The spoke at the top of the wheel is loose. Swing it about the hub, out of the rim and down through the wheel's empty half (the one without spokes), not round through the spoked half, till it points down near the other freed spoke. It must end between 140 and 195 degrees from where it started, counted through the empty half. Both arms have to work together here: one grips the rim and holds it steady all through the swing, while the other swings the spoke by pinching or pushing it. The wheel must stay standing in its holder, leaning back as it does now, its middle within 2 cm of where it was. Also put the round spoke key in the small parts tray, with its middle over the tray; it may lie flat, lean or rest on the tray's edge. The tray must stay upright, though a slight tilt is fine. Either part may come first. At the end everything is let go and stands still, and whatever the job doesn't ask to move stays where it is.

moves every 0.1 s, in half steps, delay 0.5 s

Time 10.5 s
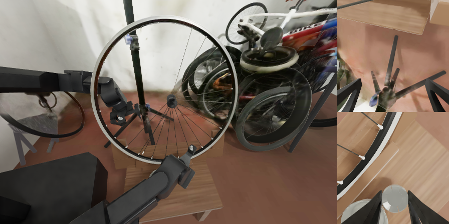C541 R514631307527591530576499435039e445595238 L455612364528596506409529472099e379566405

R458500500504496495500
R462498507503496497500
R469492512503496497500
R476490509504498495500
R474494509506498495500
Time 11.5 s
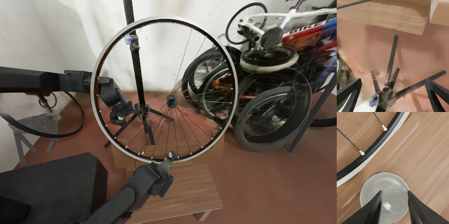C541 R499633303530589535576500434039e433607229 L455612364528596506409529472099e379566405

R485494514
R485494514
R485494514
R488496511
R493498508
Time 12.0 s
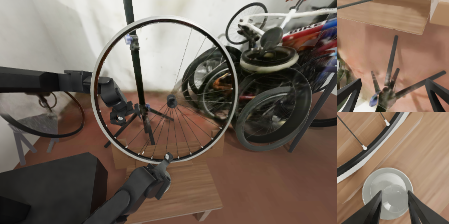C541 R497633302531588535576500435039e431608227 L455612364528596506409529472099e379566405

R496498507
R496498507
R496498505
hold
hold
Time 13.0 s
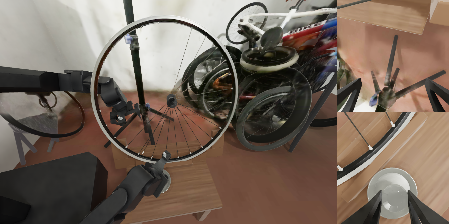C541 R495633304531588537576500436039e431609227 L455612364528596506409529472099e378566405

R494562498 L496502513468492494460e461486517
R497546495 L494504519468490494460
R500532494 L498506512464488493466
R501516496498502499514 L499504510464488495485
R501510496498502499514 L500502513464488493500
R499498498498500501511 L505500512464488493500
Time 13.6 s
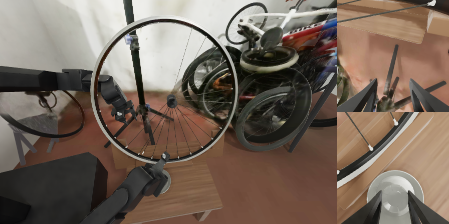C541 R495639306532587538577501436039e430609228 L456610363534593489411529465035e374565407

R498488499 L503502511464488495500
R501468502 L507498511464486495500
R505450504 L509496511466484496500
R496440511508492494506 L514494510466484496500
R487436515512484489506 L518492510464484493500
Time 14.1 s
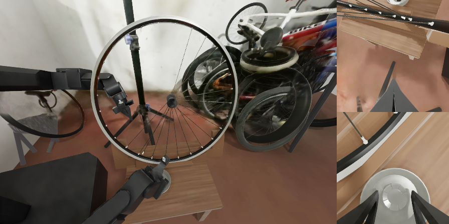C541 R495642305531588537576500435051e429610227 L456609364543582462416521450000e366566408

R478432512513478485500 L522488509466484494500
R471436506513474483500e507494458 L525486506466484496500
R480466498507484490500e507494464 L520492502478490497500
R473470498505484491500 L523492499478490497500
R462460509509478490500 L532482499470488497500
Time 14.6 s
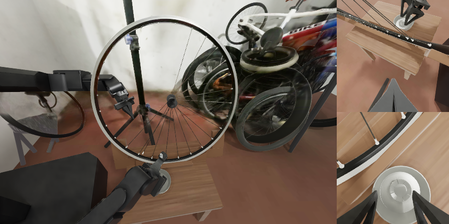C541 R491634308530586541580501441056e429610226 L460605364553563444423509437000e362569408

R471466506507482490500 L527488502478490497500
R469466507507482490500 L534482506476488495500
R454460513510476488500 L543464509469486493500
R439452521511470485500 L558454516465484491500
R435454522510470486500e510492482 L564452517465484491500
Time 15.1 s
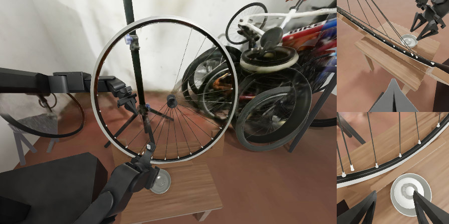C541 R483622311528579555590498457057e429609222 L465599366561547436430495429000e362571407

R437462522508472488500e511490485 L568440523467484490500
R442466520507474485500 L564442524470486489500
R459468519505482489500 L552456520478488491500
R456470520505482491500 L552458522477490493500
R450470527505478489500 L554450523476490490500
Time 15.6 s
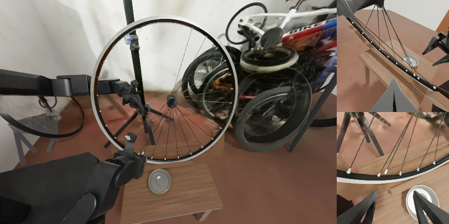C541 R470611317521570568597493478057e429609220 L475592368570527434437480425000e366575404

R447468530507478490500 L557450526478488491500
R446468532507478490500 L553448525476490490500
R446468532507478490500 L556450528476490490500
R446466532507478490500 L558448530476490490500
R453462532507480490500 L554448527476490489500
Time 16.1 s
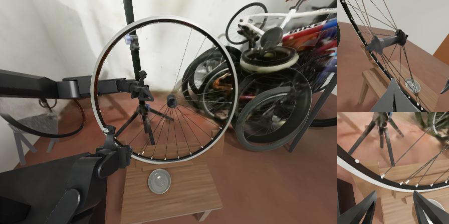C541 R456606322513566574599484496057e430609220 L487580374578508438443468424000e375577401

R462462528507482492500 L549454525478492489500
R472466523507484492500 L542462521481494492500
R480472517505488491500 L536470519485494495500
R487478515502490492500 L527474515487494494500
R490476514502492494500 L524478511491496495500
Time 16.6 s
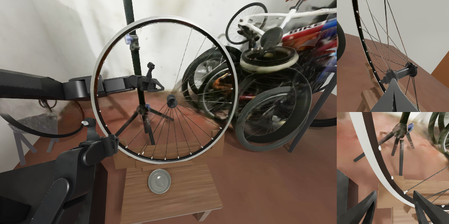C541 R442601329503562579597478513057e430609224 L500568380583490445446458427000e385576397

R496476511504494495500 L521482506492498498500
R500480508504494495500e522484505 L519482506492498498500
R500482506501494496500e522484503 L516482503493498496500
R503484505501496496500 L516484503493500496500
R505484504502498494500 L516482501493500496500
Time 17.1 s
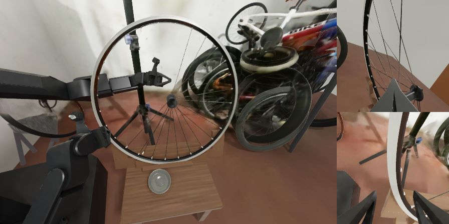C541 R435597333497559580594474523057e432608228 L506562385585480450447453429000e392574395

R503486505502496494500 L516482503493498496500
R503486505 L511488499
R507488504 L507492498
R508490502 L506492495
R508490502 L506490495
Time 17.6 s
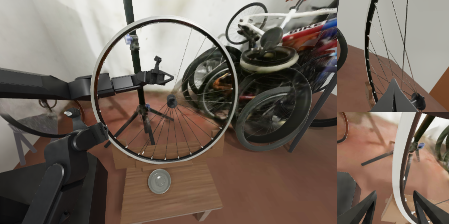C541 R433595335494558581593473526057e434607229 L509559387585477452447451431000e395573394

R506492502 L506490495
R504498501 L506490495
L504492495
L502496499
hold
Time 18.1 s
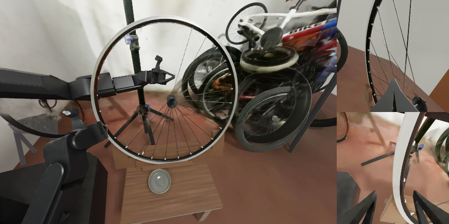C541 R433593335494558581592471527057e434606229 L510559387585476453448450431000e397572393

hold
hold
hold
hold
R500508513 L515492484
